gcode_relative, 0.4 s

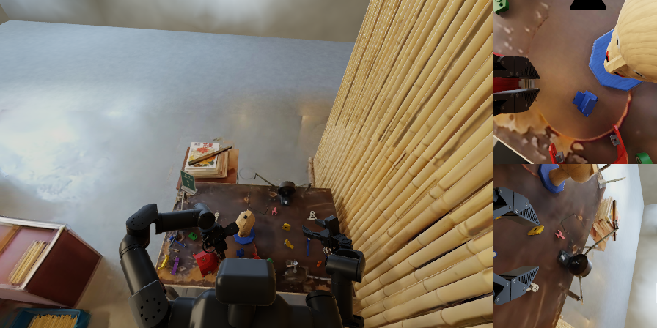R 463 -318 178, 69 40 -60, 49 -87 0, 72. L 341 124 40, 1 0 -100, -84 -54 0, 17. Camera -99 -3 1261, 66 1 -75, 5 -100 2

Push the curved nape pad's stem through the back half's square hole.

T1 G91 G1 X-24.6 Y18.5 Z-35.1 A-1.8 B1.8 C14.7 S44.9
T2 G91 G1 X0.0 Y0.0 Z0.0 A0.0 B0.0 C0.0 S0.0
